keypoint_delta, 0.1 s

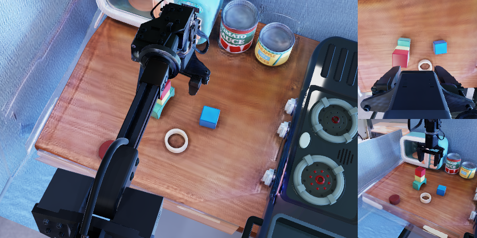R -3 641 312, 0 100 -2, 91 -1 -42, 55. Camera 781, 0 94 35, 100 0 0

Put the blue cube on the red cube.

R532519489495500499505501501
